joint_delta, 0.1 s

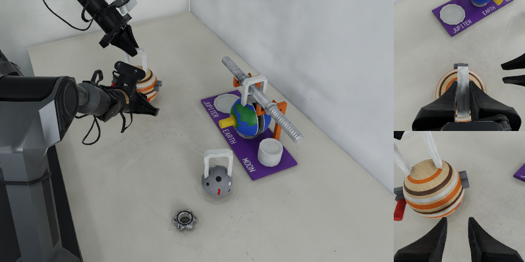R joints 61 116 -66 36 -13 -14, 289 148 95, 51 62 -59, 65 -73 -21, 27. L joints 11 81 -51 -40 49 75, 326 259 181, 44 -40 -81, -64 -77 3, 14. Camera 126 -558 669, 31 64 -71, 89 -45 -1

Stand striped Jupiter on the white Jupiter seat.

R455453529434558576501 L497483441525531444486
